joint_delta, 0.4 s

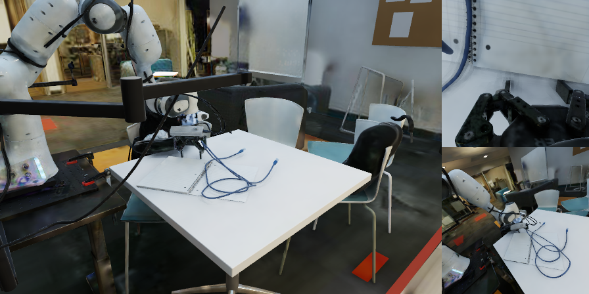R joints -26 43 15 -116 -24 160 -37, 584 -84 4, 6 2 -100, -68 73 -3, 79. Camera -108 -1094 534, 60 71 -37, 76 -65 -1

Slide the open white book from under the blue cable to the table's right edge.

R495493486461487520475499
